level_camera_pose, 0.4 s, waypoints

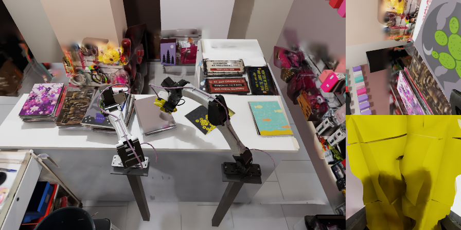R -23 1044 929, -26 94 23, 45 -9 89, 54. L -365 893 886, -34 43 84, 16 90 -40, 89. Camera 1178, 0 77 64, 100 0 0
R494761482474594523545491589054 L409723471466543584516590460089

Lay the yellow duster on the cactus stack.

R477767487464588530537484592013
